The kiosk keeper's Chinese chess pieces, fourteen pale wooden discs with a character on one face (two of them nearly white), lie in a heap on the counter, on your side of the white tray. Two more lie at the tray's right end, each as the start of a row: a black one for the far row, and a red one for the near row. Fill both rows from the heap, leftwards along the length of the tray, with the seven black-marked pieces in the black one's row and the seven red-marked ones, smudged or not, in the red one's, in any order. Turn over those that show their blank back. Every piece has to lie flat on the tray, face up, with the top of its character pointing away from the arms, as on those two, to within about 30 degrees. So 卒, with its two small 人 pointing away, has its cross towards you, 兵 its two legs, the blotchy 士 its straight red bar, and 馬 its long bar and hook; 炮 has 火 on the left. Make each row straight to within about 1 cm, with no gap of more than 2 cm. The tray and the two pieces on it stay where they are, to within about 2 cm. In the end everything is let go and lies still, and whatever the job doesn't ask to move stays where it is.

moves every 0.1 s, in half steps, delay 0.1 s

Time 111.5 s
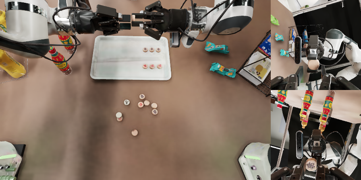C566 R503598358400501501499527404024e624517286 L500599357600501500501403474041e381515287

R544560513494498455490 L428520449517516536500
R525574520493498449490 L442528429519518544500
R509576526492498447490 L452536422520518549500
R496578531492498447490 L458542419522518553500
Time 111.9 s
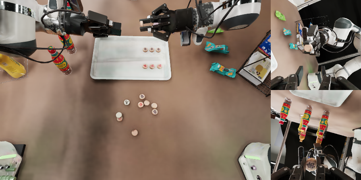C566 R510608361403526501506526404024e624516284 L491604350598517492513408464041e381512279

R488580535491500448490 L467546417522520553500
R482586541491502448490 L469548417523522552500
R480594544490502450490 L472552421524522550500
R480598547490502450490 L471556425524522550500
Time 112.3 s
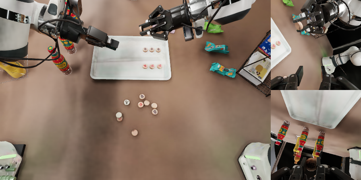C566 R510619366415552501513522403024e620518286 L489612337590540483527418450041e382509270

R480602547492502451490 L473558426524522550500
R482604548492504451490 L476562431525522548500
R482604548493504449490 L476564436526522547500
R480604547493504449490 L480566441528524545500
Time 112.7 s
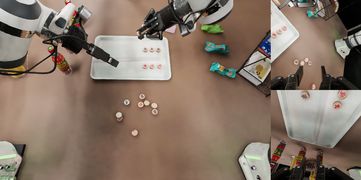C566 R509631372431573500517517403024e613523291 L488622326576561478536432437041e383509264

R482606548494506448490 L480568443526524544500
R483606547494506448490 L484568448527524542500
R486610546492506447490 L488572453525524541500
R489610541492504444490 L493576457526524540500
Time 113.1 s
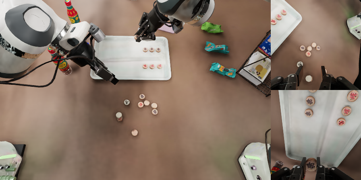C566 R507642377449586502518513402024e604529295 L487631317561576476537446424041e385509263

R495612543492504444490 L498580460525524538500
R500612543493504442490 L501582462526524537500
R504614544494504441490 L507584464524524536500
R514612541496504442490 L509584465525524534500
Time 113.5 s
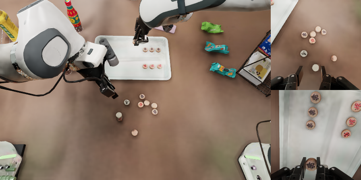C566 R506656382475597500519505402024e591541298 L485644307537590480533467412041e389510267

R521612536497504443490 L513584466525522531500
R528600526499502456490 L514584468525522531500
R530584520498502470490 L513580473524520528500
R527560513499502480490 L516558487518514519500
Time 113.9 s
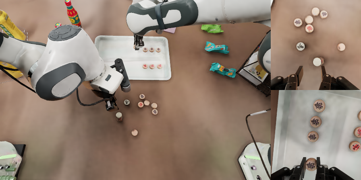C566 R508669386494600499518501402024e583553301 L485657300517598487523483404041e394514274

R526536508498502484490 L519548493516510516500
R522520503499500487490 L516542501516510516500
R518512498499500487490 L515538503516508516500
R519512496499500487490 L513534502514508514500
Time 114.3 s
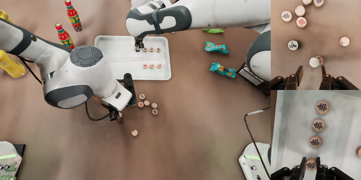C566 R509672387495600500518501402024e582557302 L486663297509599493517491402041e400517277

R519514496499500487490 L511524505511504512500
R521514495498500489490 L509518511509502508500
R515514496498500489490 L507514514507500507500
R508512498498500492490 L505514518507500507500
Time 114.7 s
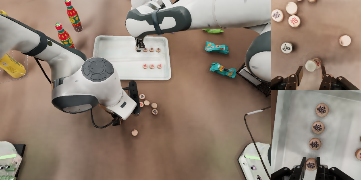C566 R510672387498600499518500402024e581557302 L487668295505600496513496401041e405519278

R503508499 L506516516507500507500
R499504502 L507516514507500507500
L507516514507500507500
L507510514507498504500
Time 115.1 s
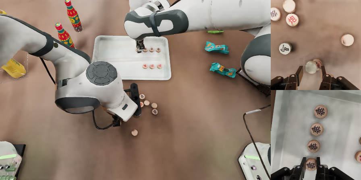C566 R511674387501600499518499402024e580558302 L487671295502600497512497401041e407521279

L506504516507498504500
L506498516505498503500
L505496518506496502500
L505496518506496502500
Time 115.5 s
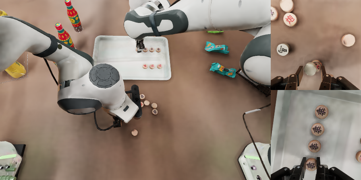C566 R511674387501600499518499402024e580559302 L487672295501600498511498401041e408522280

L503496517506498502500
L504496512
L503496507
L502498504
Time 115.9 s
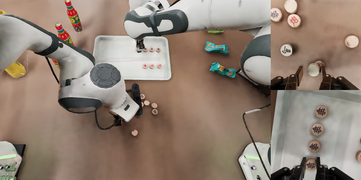C566 R511674387501600499518499402024e580559302 L488672296501600500512500401041e408522279

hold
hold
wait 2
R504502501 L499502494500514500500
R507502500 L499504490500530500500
